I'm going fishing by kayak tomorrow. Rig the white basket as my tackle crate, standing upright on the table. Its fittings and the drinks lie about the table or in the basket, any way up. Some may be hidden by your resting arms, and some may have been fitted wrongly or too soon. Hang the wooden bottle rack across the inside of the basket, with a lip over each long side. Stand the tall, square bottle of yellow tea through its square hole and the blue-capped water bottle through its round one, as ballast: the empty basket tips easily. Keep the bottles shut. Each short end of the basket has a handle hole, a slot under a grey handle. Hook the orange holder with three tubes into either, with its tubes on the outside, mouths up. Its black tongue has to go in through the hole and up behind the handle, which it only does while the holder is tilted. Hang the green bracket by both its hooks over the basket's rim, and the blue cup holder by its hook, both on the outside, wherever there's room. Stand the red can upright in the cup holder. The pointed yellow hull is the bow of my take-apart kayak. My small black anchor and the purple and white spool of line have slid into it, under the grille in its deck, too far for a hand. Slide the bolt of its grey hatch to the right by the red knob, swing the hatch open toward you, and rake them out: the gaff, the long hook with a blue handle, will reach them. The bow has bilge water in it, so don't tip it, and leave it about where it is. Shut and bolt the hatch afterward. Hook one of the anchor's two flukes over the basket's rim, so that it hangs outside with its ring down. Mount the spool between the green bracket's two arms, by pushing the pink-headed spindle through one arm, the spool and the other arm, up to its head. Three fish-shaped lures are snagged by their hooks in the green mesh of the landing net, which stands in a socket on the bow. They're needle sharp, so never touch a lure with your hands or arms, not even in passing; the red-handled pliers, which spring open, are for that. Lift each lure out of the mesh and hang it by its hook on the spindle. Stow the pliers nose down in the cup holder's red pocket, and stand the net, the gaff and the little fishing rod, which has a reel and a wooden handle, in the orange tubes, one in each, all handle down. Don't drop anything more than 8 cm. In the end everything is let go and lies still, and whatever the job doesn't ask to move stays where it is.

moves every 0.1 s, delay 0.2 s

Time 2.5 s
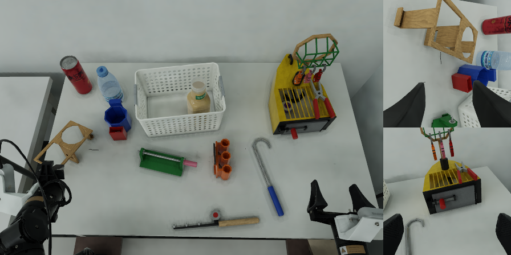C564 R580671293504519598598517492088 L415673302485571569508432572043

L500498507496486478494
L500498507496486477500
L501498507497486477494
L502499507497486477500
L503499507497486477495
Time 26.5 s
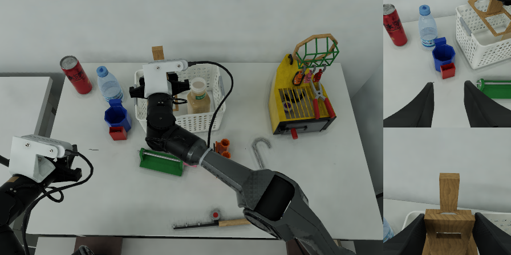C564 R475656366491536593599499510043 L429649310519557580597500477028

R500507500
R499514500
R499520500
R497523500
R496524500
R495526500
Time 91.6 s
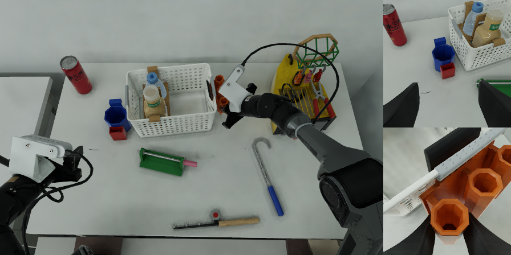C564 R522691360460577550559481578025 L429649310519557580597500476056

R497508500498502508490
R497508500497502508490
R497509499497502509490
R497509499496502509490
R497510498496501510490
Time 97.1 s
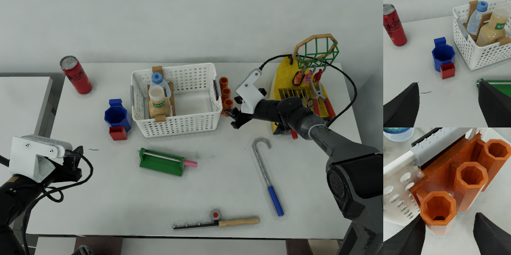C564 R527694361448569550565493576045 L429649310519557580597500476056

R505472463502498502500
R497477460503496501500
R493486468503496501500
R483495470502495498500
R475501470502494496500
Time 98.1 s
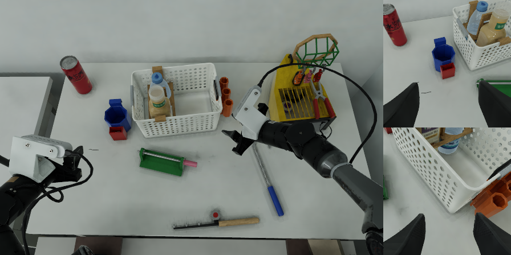C564 R521678336444565551554482582045 L429649310519557580597500476056

R471508490500495495500
R470509494501496496500
R466510497502495496500
R460510498502495496500
R469508499502496497500
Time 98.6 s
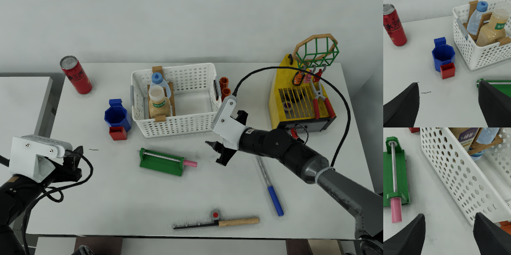C564 R507680330443568545543478588045 L429649310519557580597500476056

R469508500502497498500
R465508501502497498500
R459508501502496498500
R468507501502498499500
R468508501502498499500
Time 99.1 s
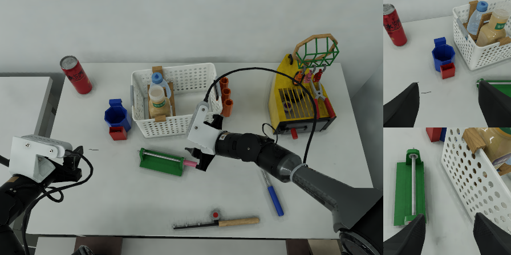C564 R492682327441571539534477591045 L429649310519557580597500476056

R465509501502498500500
R460509502502498500500
R469506503
R473507504501499500500
R476507504500499501500
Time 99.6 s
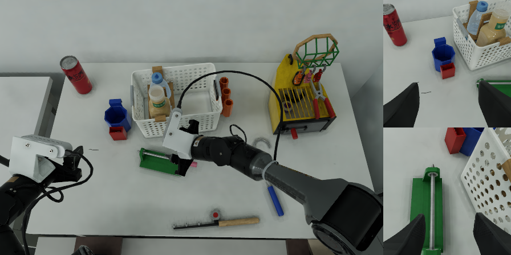C564 R480687324440572535528478593045 L429649310519557580597500476056

R476507504
R479506503501499501500
R483503503
R485502504501500501500
R487501505501501501500
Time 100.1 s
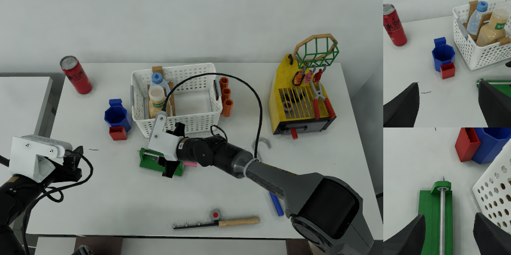C564 R472691324440574531526482595045 L429649310519557580597500476056

R488501505500501501500
R489502505
R489502505501500501500
R489501505
R491498504
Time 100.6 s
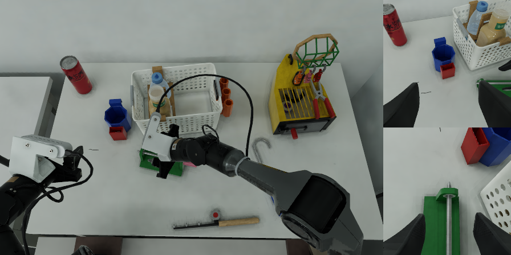C564 R469694324441575528525484595045 L429649310519557580597500476056

R493496504
R494495504
R495494505503501502500
R495495505502501501500
R496495505
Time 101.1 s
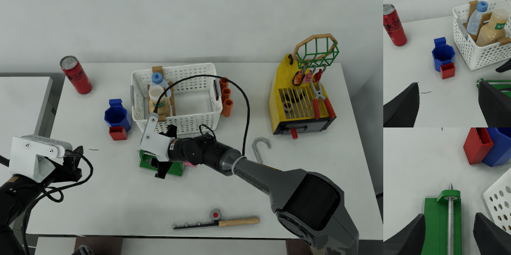C564 R468695324441576527525485596045 L429649310519557580597500476056

R497496504
R499498502
hold
hold
hold
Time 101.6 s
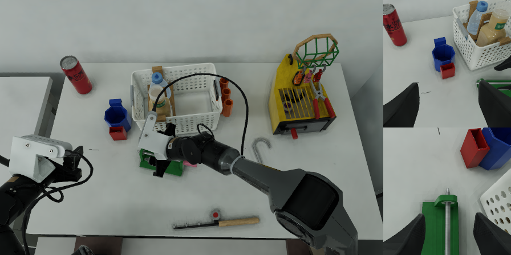C564 R467694325440575529526484595045 L429649310519557580597500476056

R494506501
R488512501501500501500
R485516502
R486515503
R489509504
R491505504
R493503504
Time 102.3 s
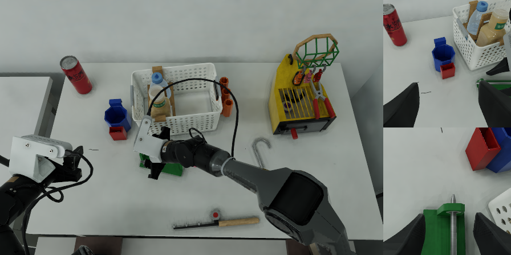C564 R462700325441575529525484595045 L429649310519557580597500476056

R493503504
R494502503
R494502503
R494502503
R494502503
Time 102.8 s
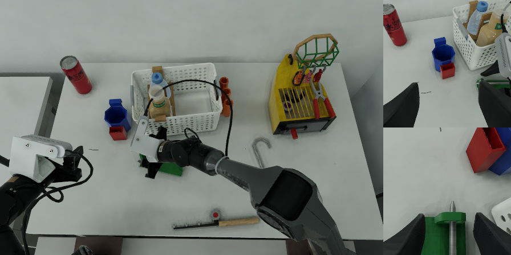C564 R460703327441575529525483595045 L429649310519557580597500476056

R495499502
R497497501
R498495501500500502466
R499495500500500502466
R499495500501500501481
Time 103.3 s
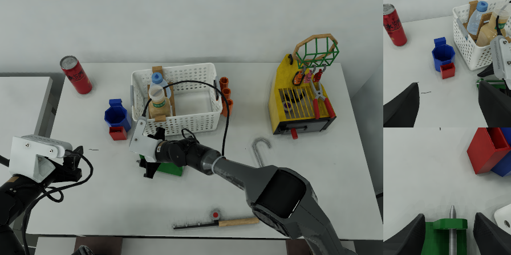C564 R458705327440575529525483595031 L429649310519557580597500476056

R499496500501500501484
R500496500500500501484
R500496501500500501484
R500497500
R500497499
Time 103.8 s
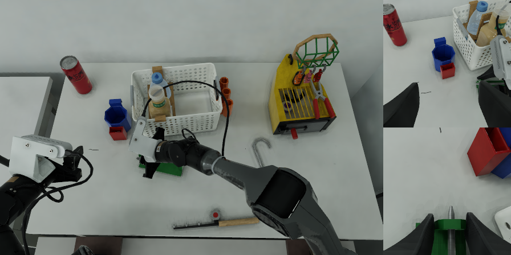C564 R458705327440575529525484595028 L429649310519557580597500476056

R500497500
R500498500
R500498500
hold
hold
hold
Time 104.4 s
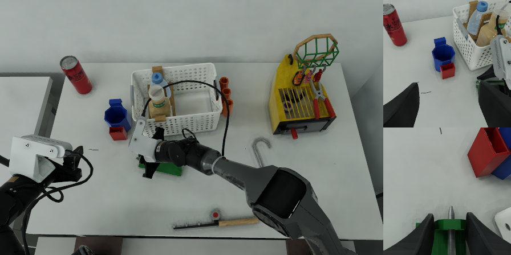C564 R458704327439574529525484595028 L429649310519557580597500476056

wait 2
R501493493
R502485487
R509474484503500500490
R516466483505500500490
R527463488511499500490
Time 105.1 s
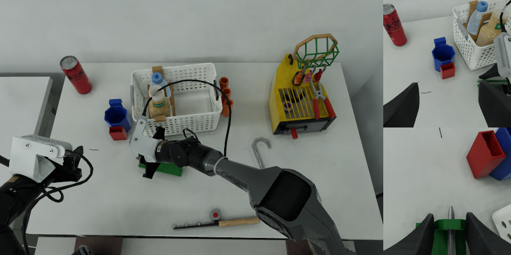C564 R459701326439574529526483595028 L429649310519557580597500476056

R532462494516499501490
R534467503521499501490
R533472507523498501490
R530477511525497500490
R529481513526497499490
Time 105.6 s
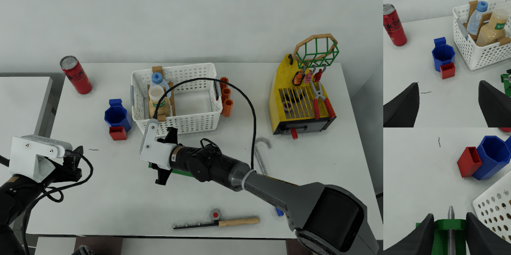C564 R471683320437566541523465591028 L429649310519557580597500476056

R526483515526497499490
R524484515526497498490
R520485514526496498490
R518486514527496498490
R515486513527496498490
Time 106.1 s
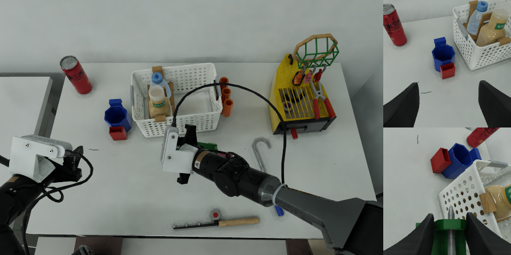C564 R483675322436552556518439577028 L429649310519557580597500476056

R513486512527495498490
R511486510527495498490
R509486509527495498490
R505486508527495498490
R503486508527494498490
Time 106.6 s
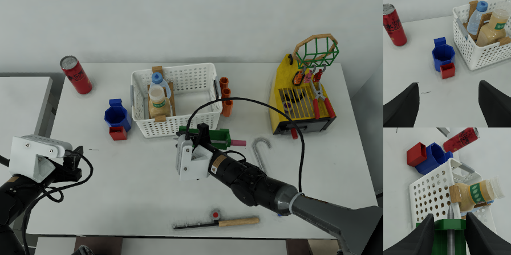C564 R489670324434537565511419557028 L429649310519557580597500476056

R499487509527494498490
R496489509527494499490
R486497515526494498490
R479506520524495498490
R482507516517496499490
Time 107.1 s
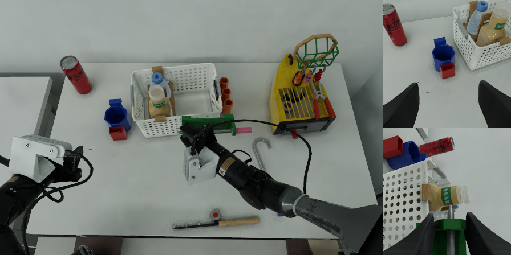C564 R491664327430515569504403525028 L429649310519557580597500476056

R483507514511497501490
R484507513507498502490
R484509513506498502490
R485509512505498502490
R489505509505498502490
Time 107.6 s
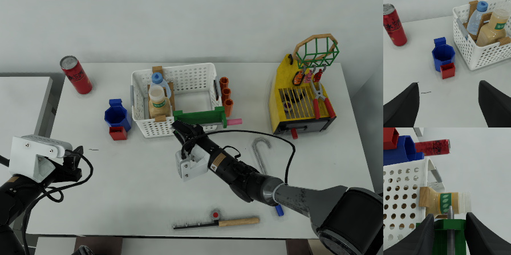C564 R485670332428510569500401514028 L429649310519557580597500476056

R491503507505498503490
R493503505505498503490
R494504504505498503490
R495505503505498503490
R495505503504499503490
